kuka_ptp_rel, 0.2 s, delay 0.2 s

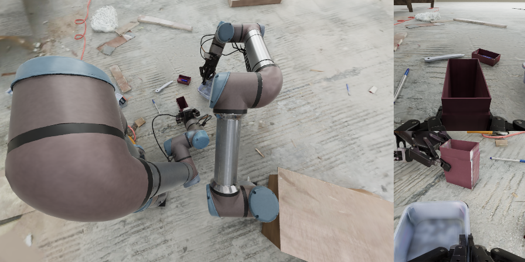R joints 91 -32 41 -61 -70 33, 668 -8 70, -59 33 -74, 59 80 -11, 5. L joints 25 -75 149 -166 -32 93, 460 104 60, 76 35 -54, 41 -91 0, 54. Camera 79 -3 754, 34 4 -94, 5 -100 -2

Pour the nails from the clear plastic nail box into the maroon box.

R: GRIP(0.5)
L: GRIP(13.6)
